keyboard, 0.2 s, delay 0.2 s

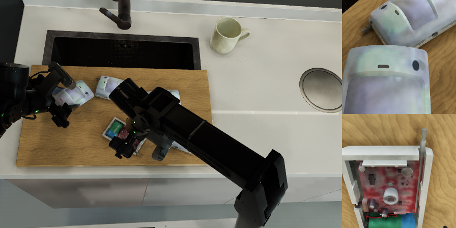R -15 785 292, -22 97 13, -48 0 -88, 74. L -180 773 376, 52 71 48, 68 0 -74, 59. Camera 862, 11 91 41, 99 -12 0

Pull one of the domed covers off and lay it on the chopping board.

R> f2 x41 L> a10 f2 w5 q8 x15
